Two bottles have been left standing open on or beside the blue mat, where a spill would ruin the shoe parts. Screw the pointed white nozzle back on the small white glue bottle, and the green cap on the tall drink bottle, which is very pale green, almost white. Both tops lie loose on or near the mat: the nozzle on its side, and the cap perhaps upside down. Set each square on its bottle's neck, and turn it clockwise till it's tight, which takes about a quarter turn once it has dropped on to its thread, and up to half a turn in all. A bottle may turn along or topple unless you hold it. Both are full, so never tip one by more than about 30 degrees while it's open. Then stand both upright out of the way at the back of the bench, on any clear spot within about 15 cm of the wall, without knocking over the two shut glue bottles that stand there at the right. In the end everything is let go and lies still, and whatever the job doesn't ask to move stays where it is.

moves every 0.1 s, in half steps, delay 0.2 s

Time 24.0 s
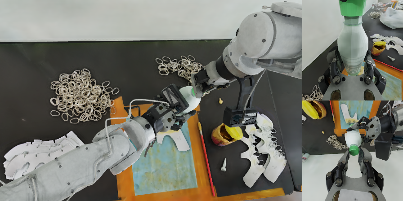C568 R556651317482598500404482480028e630559277 L553674318575523561561508422065e443641236

L503496497
L503496497
L503496499
L501498498
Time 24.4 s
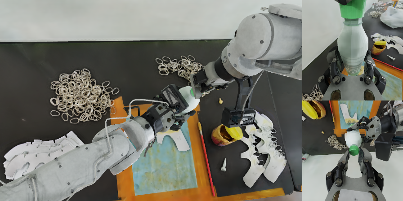C568 R556652317481598500404482480028e628559277 L553675318575523561561508422065e443641236

L501498498
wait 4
R498504499
R498506499
R498506499498524499490
R498508499492550499490
R498508499489556500490
R498506499489556500490e499502502
R498506499491556501490e489488496 L502496501
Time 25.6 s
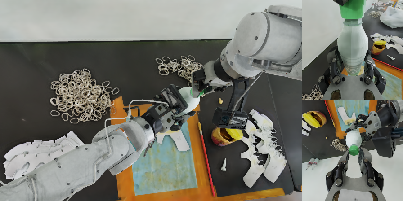C568 R556652317482598500402482504028e629560278 L553675318575524561561508421065e443641235

R500504500492554499490 L504496501
R501504498490554498490 L504496501
R501504498490556498490 L504496501
R500504500490556498490e443446470 L504496501
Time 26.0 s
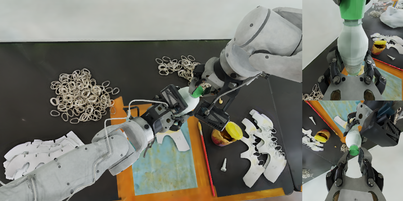C568 R556652316482598500413484547028e627558277 L552675318575524561561508421065e442641235

R500504500490556498490e437448468 L504494501
R502502501491556497490 L504494501
R502502501490558498490 L504494501
R502502501490556498490 L504494501
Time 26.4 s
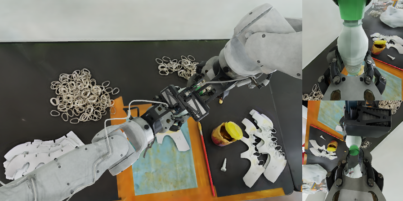C568 R556653315482598500441490580028e618550272 L552675318575524561561508421065e442641235

R502504501491556497490 L504494501
R500504500491556497490e483494494 L503494503
R499502502492556499490e496500500 L503494503
R498504499489556500490 L501496503
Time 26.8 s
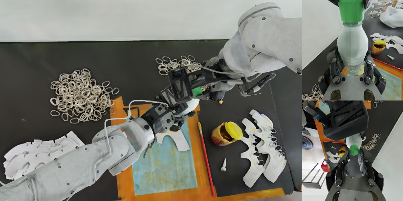C568 R555653314483599499481497598028e609545268 L553675318576524561561508421065e442641235

R498504499489556500490
R498504499490556498490
R498504499490558498490
R498504499489558500490e515508512
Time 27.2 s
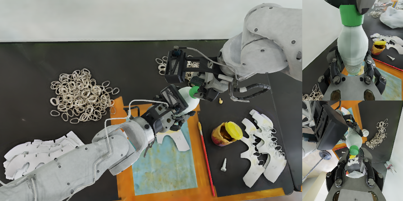C568 R555653313483599499524505597028e608545267 L553675318575523561561508421065e443641235

R498502499489556500490e522512515
R496502499489556502490
R496504500489556500490
R496502500489556500490
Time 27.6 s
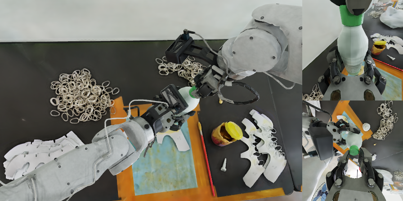C568 R554653313483599499563511577028e609546268 L553675318575523561561508422065e443641235

R496504500489556500490e517510513
R500500500500500500490
R500500500500500500490
R501500498498516499490
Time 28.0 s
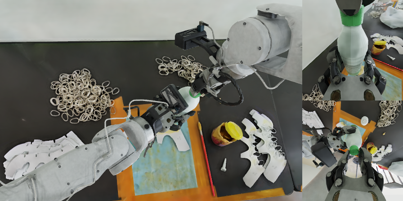C568 R553653314484599499585514550028e610547269 L553675318575523561562508422065e443641235

hold
hold
R500500500498516499490
R501500498494532500490
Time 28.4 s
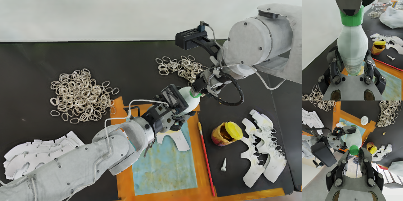C568 R553653314484599499587514547028e611547269 L553675318576523561561508421065e443641235

R499500497491548501490
R498502499491558501490
R498502499489562500490e525514513
R498504499489562500490e528516517
